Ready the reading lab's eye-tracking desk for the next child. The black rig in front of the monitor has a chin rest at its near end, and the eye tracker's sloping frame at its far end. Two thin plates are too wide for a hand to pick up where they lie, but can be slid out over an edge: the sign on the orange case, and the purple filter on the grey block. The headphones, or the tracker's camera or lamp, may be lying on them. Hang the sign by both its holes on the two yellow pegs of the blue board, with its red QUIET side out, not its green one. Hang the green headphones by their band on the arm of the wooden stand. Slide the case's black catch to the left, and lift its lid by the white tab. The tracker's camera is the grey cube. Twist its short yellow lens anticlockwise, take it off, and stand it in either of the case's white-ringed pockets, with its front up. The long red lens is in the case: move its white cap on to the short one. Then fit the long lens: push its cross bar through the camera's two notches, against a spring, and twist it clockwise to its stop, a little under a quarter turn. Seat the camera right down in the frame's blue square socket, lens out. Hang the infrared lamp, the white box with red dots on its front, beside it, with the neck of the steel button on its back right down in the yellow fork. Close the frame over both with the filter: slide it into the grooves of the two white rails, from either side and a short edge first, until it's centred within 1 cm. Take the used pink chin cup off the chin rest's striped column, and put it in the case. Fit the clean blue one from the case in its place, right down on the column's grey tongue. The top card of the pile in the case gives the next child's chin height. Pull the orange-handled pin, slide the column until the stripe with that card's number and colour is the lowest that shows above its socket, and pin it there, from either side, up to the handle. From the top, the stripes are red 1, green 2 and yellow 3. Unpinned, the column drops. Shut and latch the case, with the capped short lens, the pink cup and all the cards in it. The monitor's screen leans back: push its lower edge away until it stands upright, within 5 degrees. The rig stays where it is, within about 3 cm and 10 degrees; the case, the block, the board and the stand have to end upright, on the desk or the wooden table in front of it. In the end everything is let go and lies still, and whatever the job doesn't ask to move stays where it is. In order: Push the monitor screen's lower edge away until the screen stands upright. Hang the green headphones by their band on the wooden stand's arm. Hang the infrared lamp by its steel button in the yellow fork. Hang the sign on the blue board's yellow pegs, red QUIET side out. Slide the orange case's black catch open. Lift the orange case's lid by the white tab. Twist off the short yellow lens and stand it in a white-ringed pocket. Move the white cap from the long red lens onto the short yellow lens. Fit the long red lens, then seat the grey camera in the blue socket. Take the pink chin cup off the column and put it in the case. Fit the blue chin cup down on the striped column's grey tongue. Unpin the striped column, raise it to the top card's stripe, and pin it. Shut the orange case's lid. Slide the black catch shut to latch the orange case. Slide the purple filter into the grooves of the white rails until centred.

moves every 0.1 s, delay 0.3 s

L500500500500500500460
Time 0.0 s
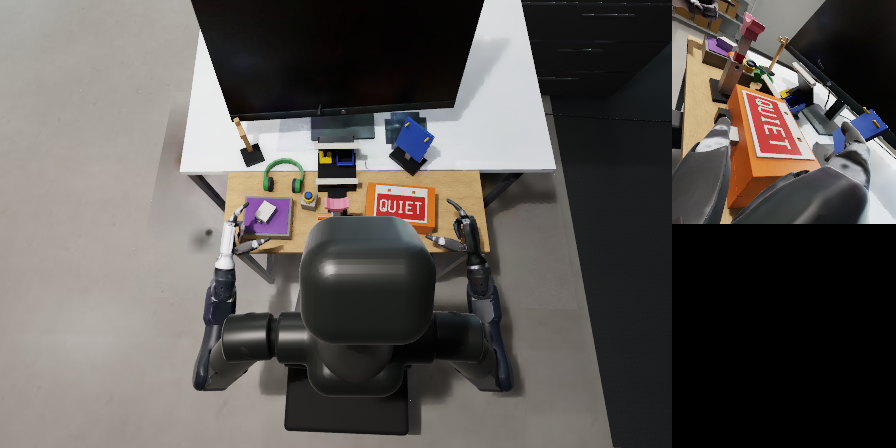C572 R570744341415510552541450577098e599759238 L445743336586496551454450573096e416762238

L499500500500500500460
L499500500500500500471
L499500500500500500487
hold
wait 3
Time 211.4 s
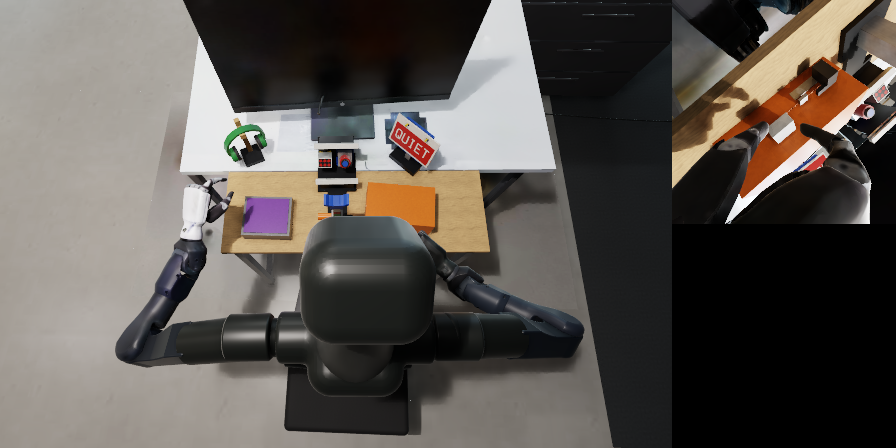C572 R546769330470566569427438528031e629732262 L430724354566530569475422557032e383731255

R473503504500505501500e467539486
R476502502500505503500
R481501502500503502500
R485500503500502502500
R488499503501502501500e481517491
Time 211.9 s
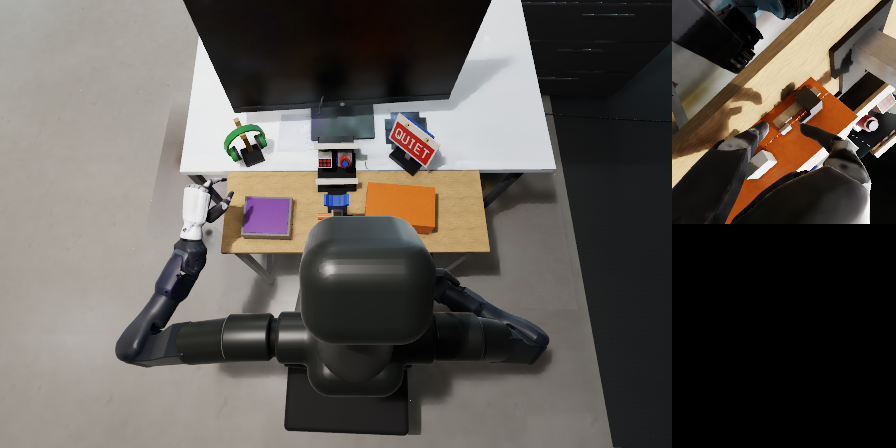C572 R534773331477568569428440535031e617748257 L430724354566530569475422557032e383731255

R489500502e480516489
R490501502500502502500
R492501502500502501500
R492500502500502501500
R492499502
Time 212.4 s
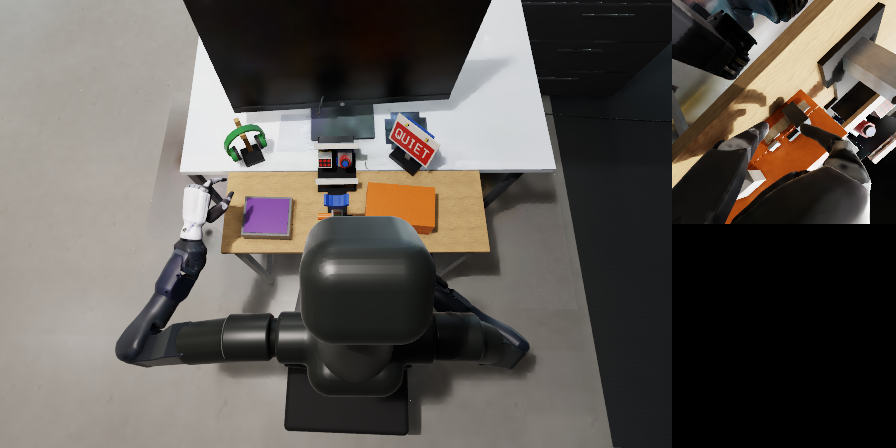C572 R529774332479568570430440537031e608756254 L430724354566530569475422557032e383731255

R495498502e490507496
R498498502e493504496
R499497502
R499497501
R499496501
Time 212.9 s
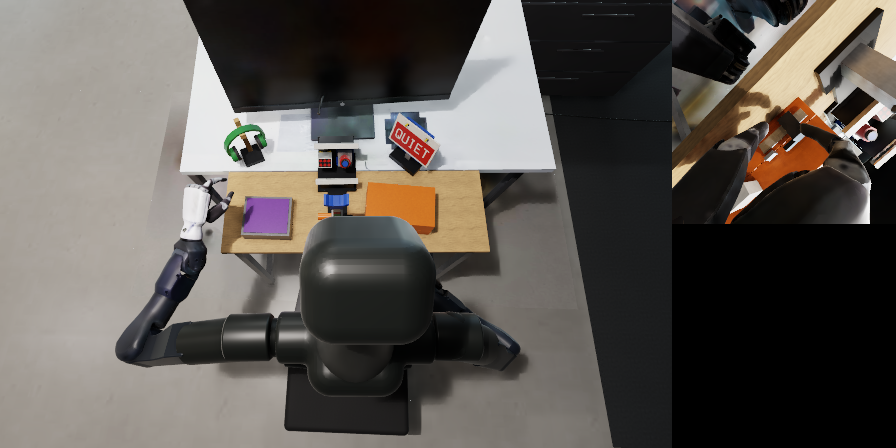C572 R526776332480569570431440539031e604759253 L430724354566530569475422557032e383731255

R499496501
R499497501
R499498501
R499498501
hold
hold
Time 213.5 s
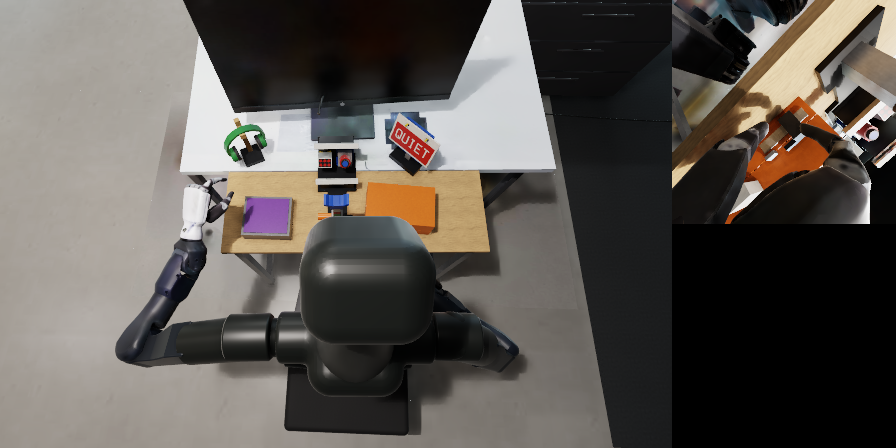C572 R526776332480569570431440540031e603759253 L430724354566530569475422557032e383731255

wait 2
R498506506
R496512512
R496514514
R495512513
R503507509
R509502504
R512500501e505496494
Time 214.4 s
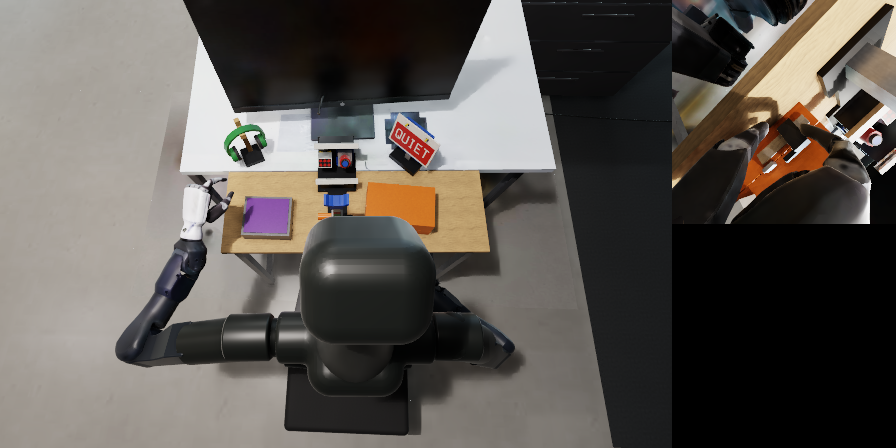C572 R525779336480568570431439539031e602761254 L430724354566530569475422557032e383731255

R513501500e505496493
R513502500
R512502499
R511502499
R511503499
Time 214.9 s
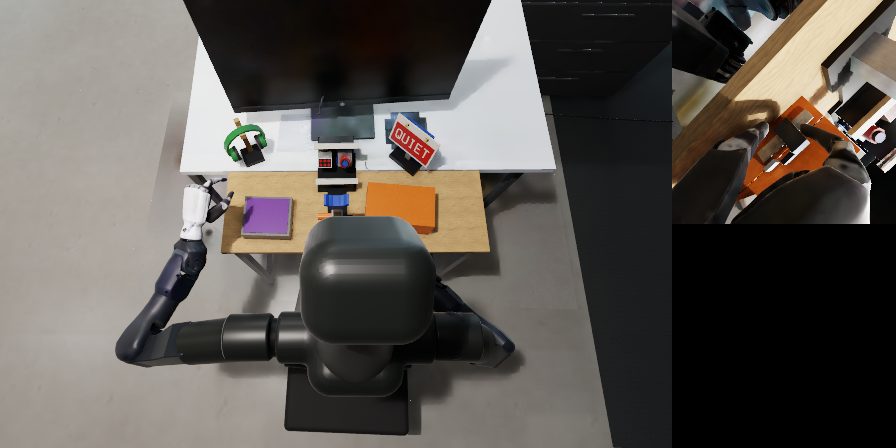C572 R527779338479567571431438538031e602760255 L430724354566530569475422557032e383731255

R509503499
R507503500
R504502500
R503502500
R503502500
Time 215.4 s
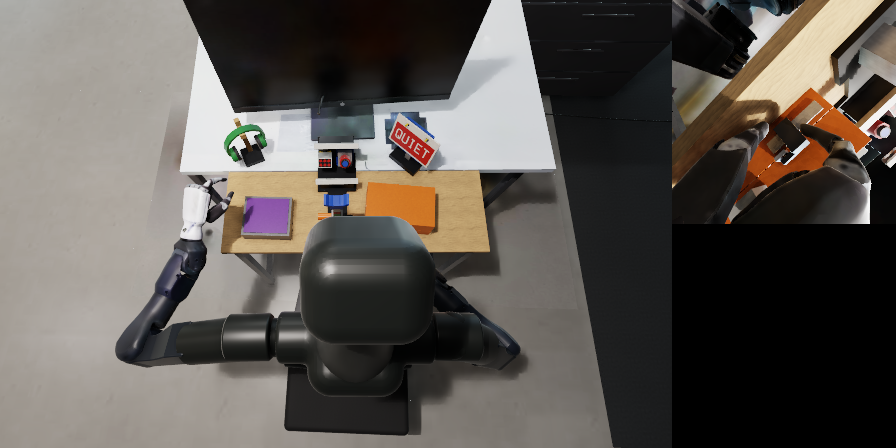C572 R531779337479567571431438538031e604759254 L430724354566530569475422557032e383731255

R503502500
R503502500
R502502500
R502502500
R501502500
R502501500
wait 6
R499497496 L501500500499501503472
R496493492 L501501500498502505472
R501482488500502502500 L501502500495504508491
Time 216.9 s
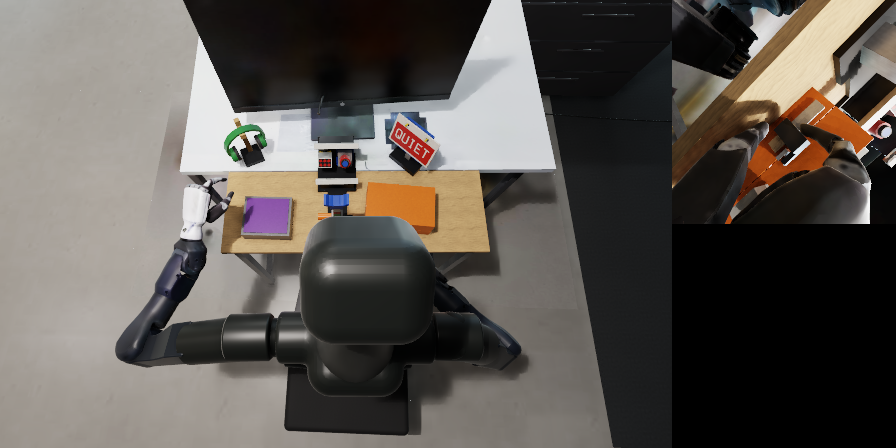C572 R531779337479567571431438538031e605758253 L430724354566530569475422557033e382730255

R506472485500503504500 L502504500493506510505
R513465494500505509500 L502504500492506511500
R515464503499506512500 L503505500492506511500
R513470506500505510500 L503504500494505509500
R513470509500505511500 L504505500494505509500
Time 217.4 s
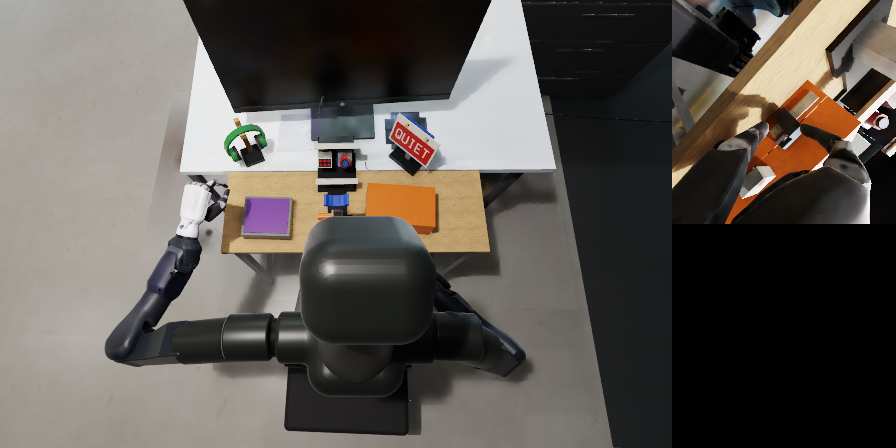C572 R533773333480569570435437543031e607757250 L430725353566542563488424564004e380724256

R515469511499505513500e501498497 L505507500492505510500
R515470512501505511500e499500497 L505505500493505510500
R515472512500504512500 L506506501494504509500
R516472514499503514500 L507509501493504510500
R518472516501504511500 L508509500494505509500
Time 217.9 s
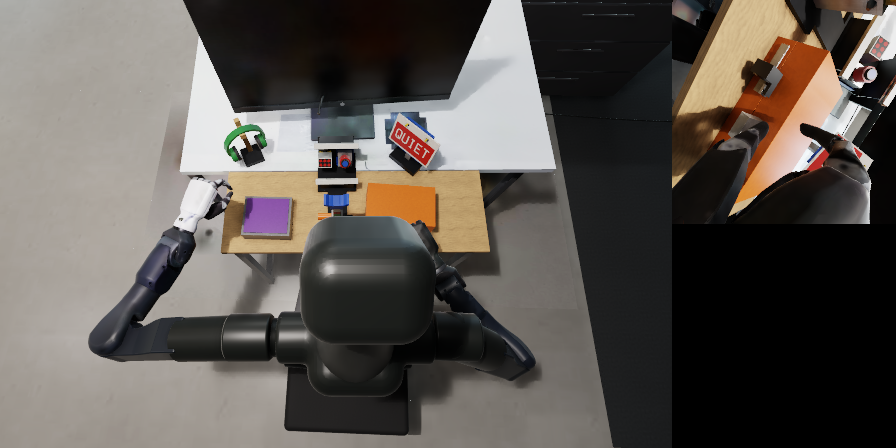C572 R543759338474566570454428552031e610753248 L431729353562561550507432573004e376715259

R518473517502504511500e500501505 L510509501495505510500
R519472518502503513500e499502505 L511514501494505511500
R518474517501503513500 L512513501494505509500
R518475517501502512500 L514516502494504508500
R520474517502502513500 L517522502494504509500
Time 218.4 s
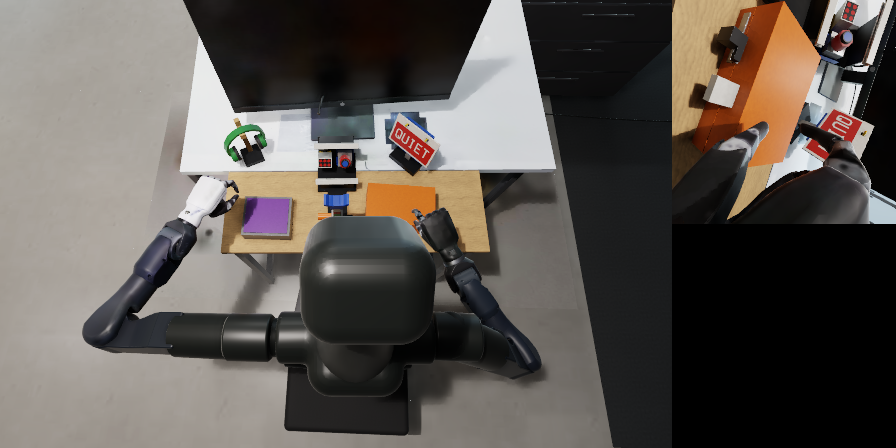C572 R554748344466563570474422558031e613751248 L434736353553576538523444580004e375711264

R521474517502502512500 L520523501493505508500
R522476515502501512500 L520524501493506507500
R523475514502501512500 L519526502494506507500
R525476514501501512500 L519528502493505507500
R525476511502501512500 L516528502493505508500
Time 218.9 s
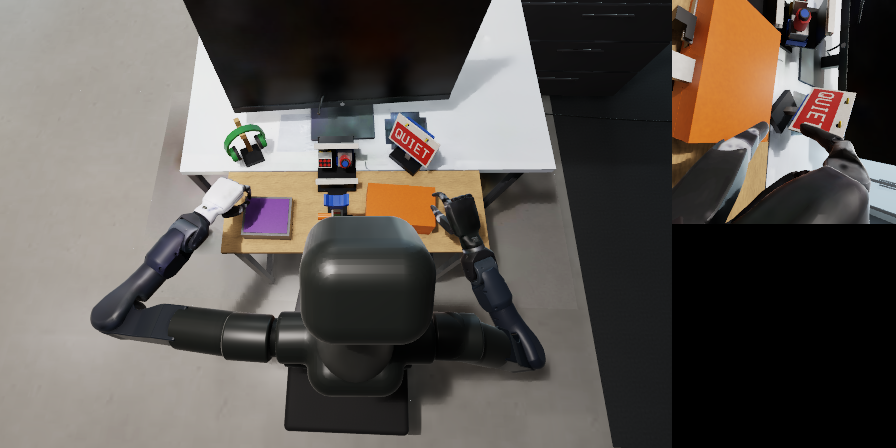C572 R565738352455555571497420560031e615749251 L440747352541588523537461584004e377713272

R526476509502501511500e504496504 L515526502493505508500
R523479507502500510500 L513522502494504507500
R520482504501500508500 L511520502495503505500
R516485501501499507500 L507519501496503504500
R511488499502499505500 L505517501497502503500
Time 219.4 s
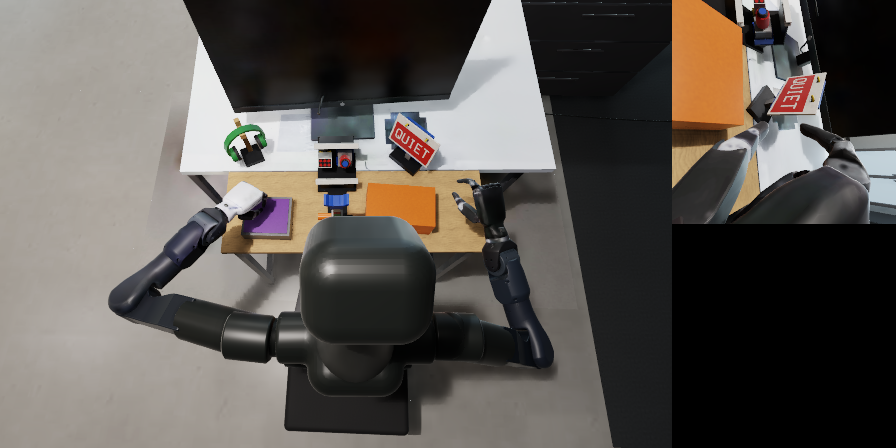C572 R580728358446544572516421560031e619745253 L446761351528596508550478584004e381720280

R504494499 L504514500
R498497499 L504512500
R496497499 L503511499
R496497499 L503510499
R496497499 L502507499
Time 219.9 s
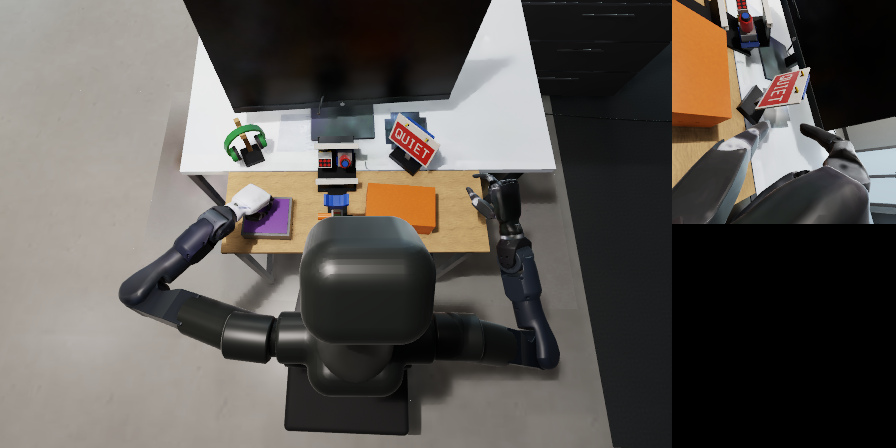C572 R587723358443539572522423560031e621743253 L448769351523597503553485584004e383723285

R496496499 L502507499
R497497500e503497501 L502508499
R497498500e503496501 L503510498
L503508498
L502507497
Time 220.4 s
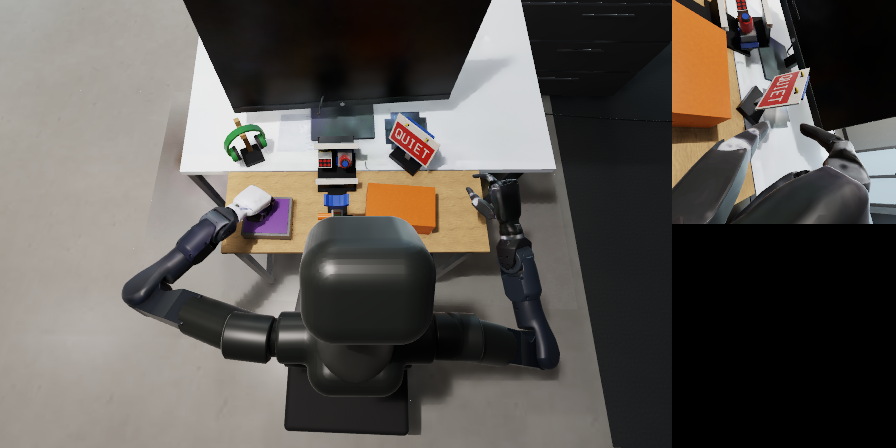C572 R587722358443538573523422559031e621743253 L448772352523597503553485584004e384725285

L501507497
L501507497
L501507497
L501507497
L501506497
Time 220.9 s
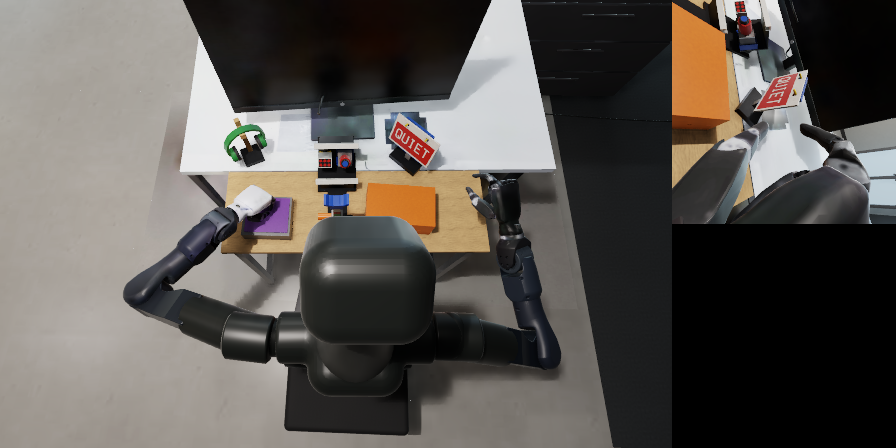C572 R587722358443538573522422559031e621742253 L448772352524597504553483583004e384726285

L501506497
L501506497
L501506497
L501506496
L501506497
L501506497
L501506497
L496506495
L491505493
L485506491
L481506490
L485506493
L485506494498499502500
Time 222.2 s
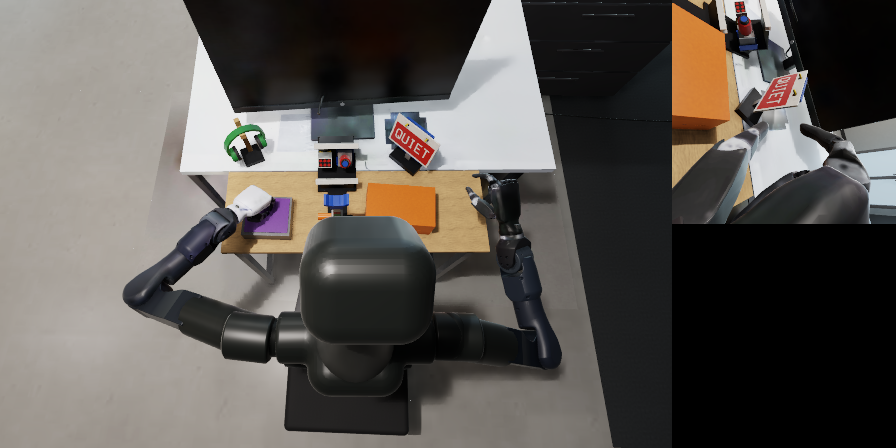C572 R587722358443538573522422558031e621742253 L448772352525597505554482582004e384725284

L485506494
L484506494498499501500
L488506495497498501500
L489506495497498502500
L488506494
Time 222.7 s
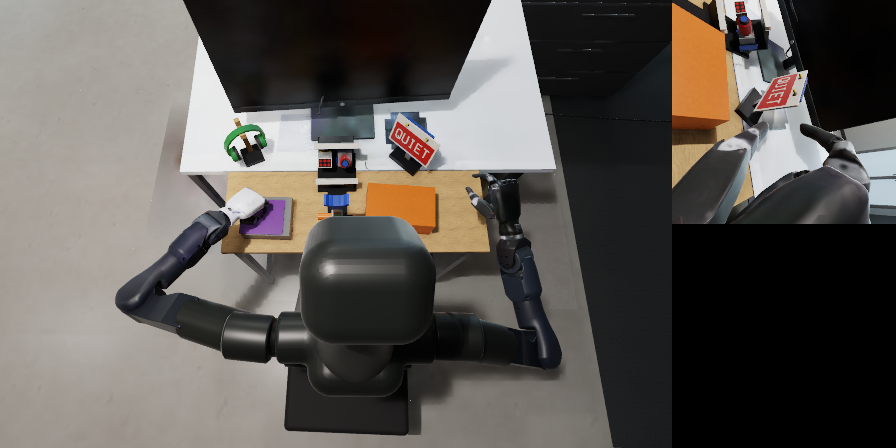C572 R587722358443538573522422558031e621742253 L443772350525597505555482582004e382723281

L487506494
L487506494
L489506495
L491506496
L493506496
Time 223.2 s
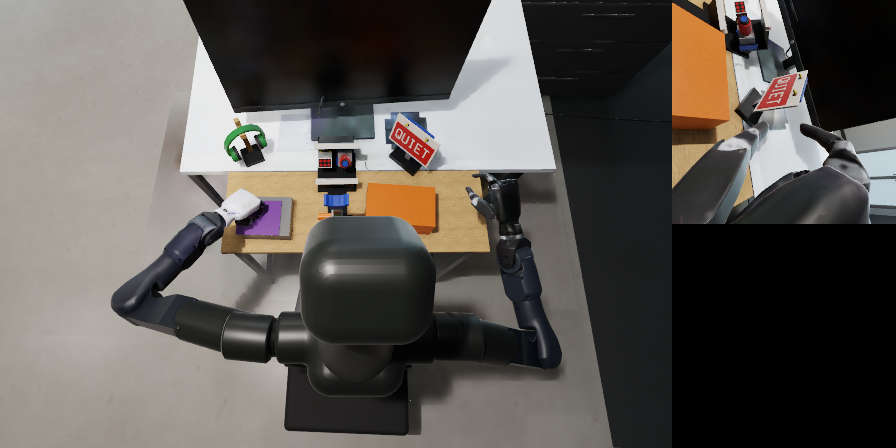C572 R587722358443538573522422558031e621742253 L440772349525597504554482582004e381721279

L494506496
L495506497
L495506496
L495506496
L495506496
L497505497
L497505497
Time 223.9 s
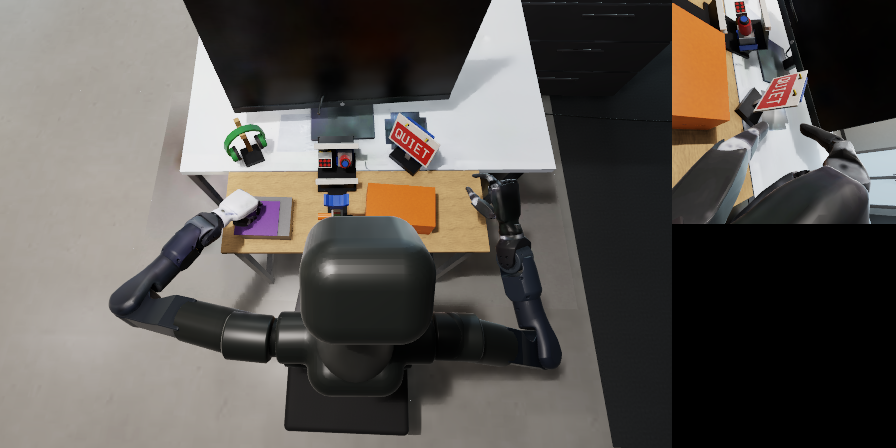C572 R587722358443538573522422558031e621742253 L438772349525597504554483582004e380720278

L497506497
L497505497
L497505497
L497505497
L497505497
L497505497
L497505497
L497505497
L494505497
L491505497
L489505498
L489505498
L492505498
L494506498
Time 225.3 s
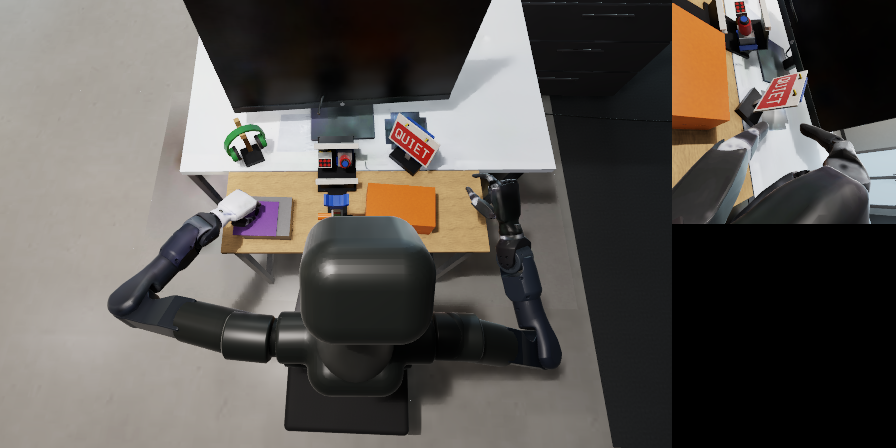C572 R587722358443538573522422558031e621742253 L437772348525597504554483582004e380719278

L495505498
L496505498
L496505499
L496505498
L496505498
L496505499
L496505499
L496505499
L496505498
L496505498
L496505499
L496494499
L496484498
L499478499498496500524
L506473502498494497524
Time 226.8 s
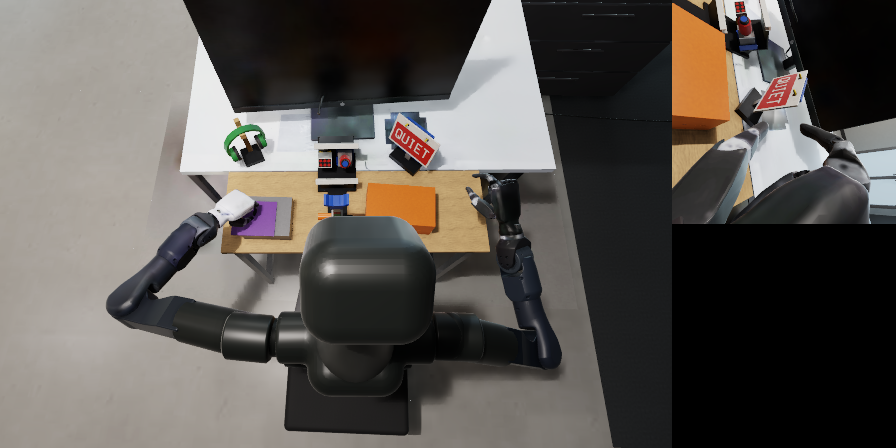C572 R587722358443538573522422558031e621742253 L435772348525597503554484583004e380718277

L509474502495492495513
L508475503493489494500
L506476504492488494500
L504476504492489495500
L501475505492489495500
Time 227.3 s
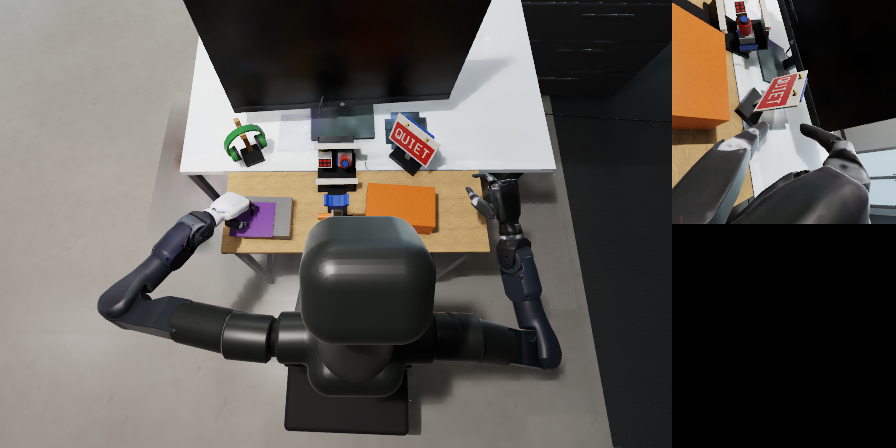C572 R587722358443538573522422558031e621742253 L434767345526596492542496591022e378714277

L500474506491489495500
L498475506491489495500
L496476508492489495500
L493478508491489495500
L492479509491489495500
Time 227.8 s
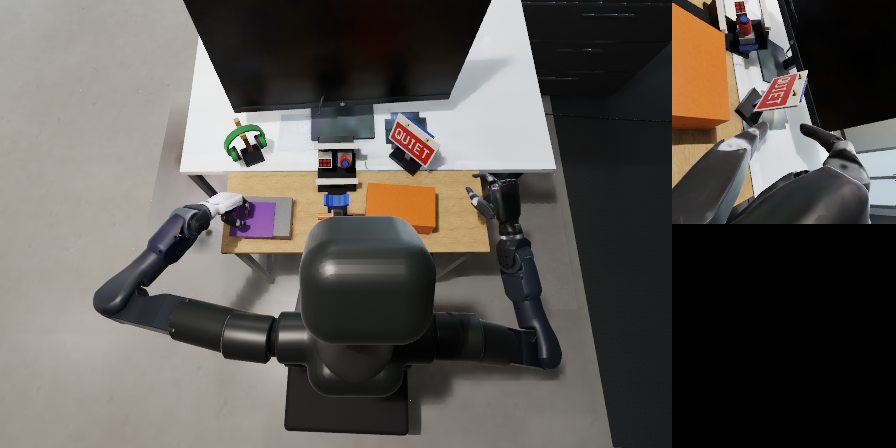C572 R587722358443538573522422558031e621742253 L433760344536590476522517596023e378710279

L492480509491489495500
L492482508490489495500
L490485508489489496500e500456514
L486484510490489498500
L487482512492489498500
